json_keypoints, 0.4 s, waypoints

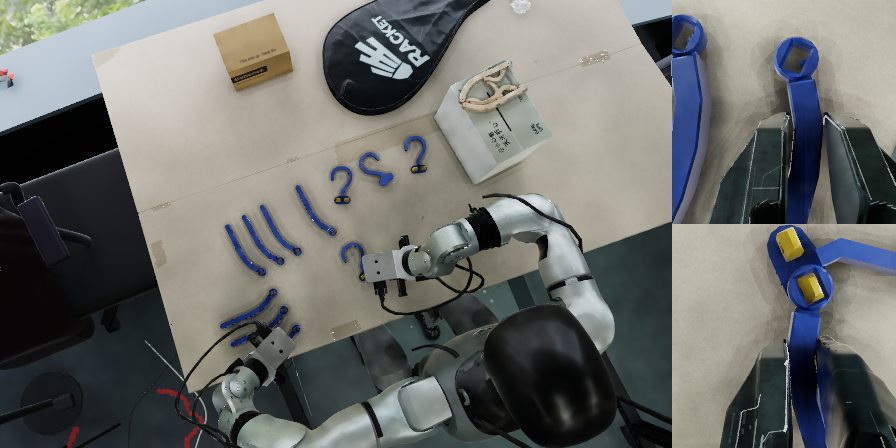R 204 74 22, 8 42 -90, 98 -20 0, 11. L 145 303 12, 26 -56 -79, -90 -43 1, 13. Camera 172 190 942, 17 -7 -98, -36 -93 0
{"right": {"points": [194.2, 23.5, 130.1, 189.1, 76.8, 21.7, 219.1, 70.8, 21.6]}, "left": {"points": [114.1, 369.6, 106.7, 129.8, 295.5, 12.1, 159.9, 309.7, 11.8]}}

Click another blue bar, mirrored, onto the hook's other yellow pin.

{"right": {"points": [194.0, 25.0, 124.5, 194.1, 78.1, 16.4, 213.7, 74.3, 16.5]}, "left": {"points": [115.4, 368.7, 106.8, 137.7, 297.3, 12.4, 155.8, 305.8, 12.4]}}
